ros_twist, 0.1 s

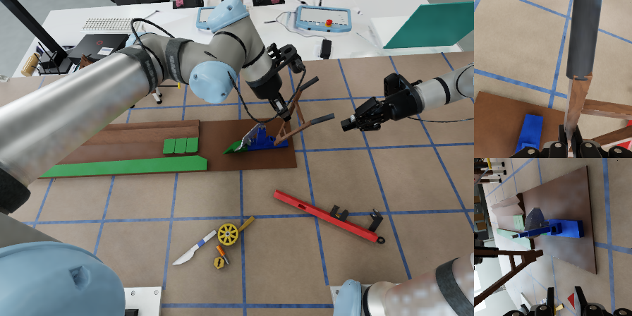R 556 -334 162, -9 86 -49, -12 -50 -86, 23. L 574 -145 197, -16 -51 -85, -94 -19 29, 9. Camera 219 -14 696, 41 3 -91, -2 -100 -5

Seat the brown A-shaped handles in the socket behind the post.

right_twist: {linear: {x: 0.000, y: 0.000, z: 0.000}, angular: {x: 0.00, y: 0.00, z: 0.00}}
right_gripper: {position: 0.023}
left_twist: {linear: {x: 0.060, y: -0.047, z: -0.070}, angular: {x: 0.40, y: 0.01, z: -0.07}}
left_gripper: {position: 0.000}
